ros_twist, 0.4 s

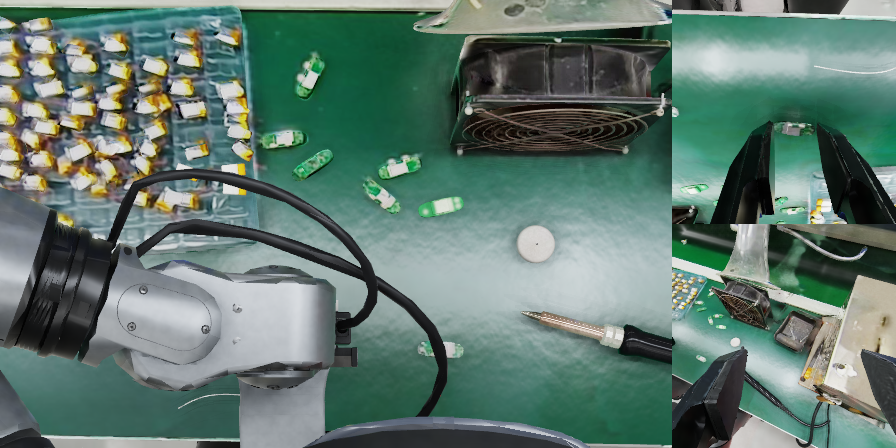R 165 -277 265, 72 34 -61, 39 -92 -5, 80. L 135 74 23, 0 1 -100, -4 100 1, 29. Camera 109 39 753, 14 1 -99, 3 -100 0

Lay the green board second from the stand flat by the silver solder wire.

right_twist: {linear: {x: 0.000, y: 0.000, z: 0.000}, angular: {x: 0.00, y: 0.00, z: 0.00}}
right_gripper: {position: 0.080}
left_twist: {linear: {x: 0.001, y: -0.002, z: -0.019}, angular: {x: 0.00, y: 0.00, z: -0.01}}
left_gripper: {position: 0.019}
